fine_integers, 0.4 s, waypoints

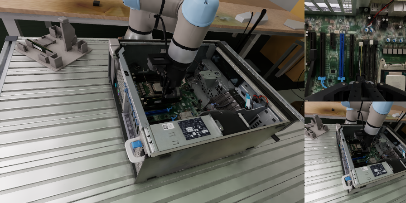R 410 -24 57, 0 1 -100, -100 0 0, 2. Camera 747 -278 470, -58 36 -73, 32 93 20
40989,-2403,5725,-22121,22192,64,205

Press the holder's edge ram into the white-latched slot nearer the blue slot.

40995,-2408,7045,-22069,22142,114,1705
